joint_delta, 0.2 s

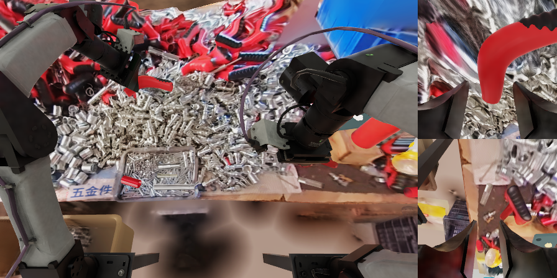R joints 24 89 76 -77 -3 -66, 241 -215 186, -3 5 -100, 100 1 -3, 28. L joints 0 132 125 -60 16 30, 514 267 159, 38 -28 -88, -56 -83 2, 58. Camera 57 3 598, 49 1 -87, 0 -100 -1

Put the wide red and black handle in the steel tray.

R500500500500500500499 L498483452536501514501
